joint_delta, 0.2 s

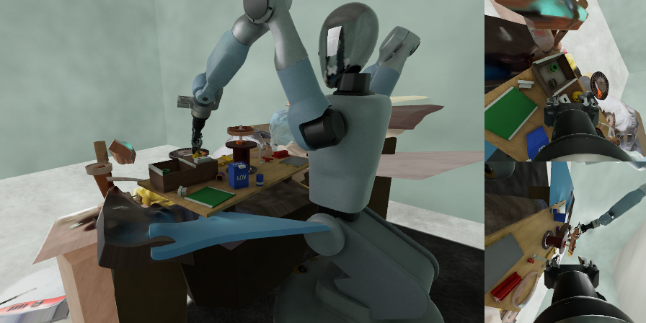R joints -49 -50 -23 123 -30 25 64, 358 -269 843, 59 77 -24, -4 32 95, 65. L joints 77 75 -33 -107 134 15 -17, 559 203 779, 52 -18 -83, 62 -59 52, 63. Camera -327 901 1052, 63 -72 -29, -75 -66 -1

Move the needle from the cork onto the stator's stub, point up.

R500500500500500500500501 L543518492578485525424501
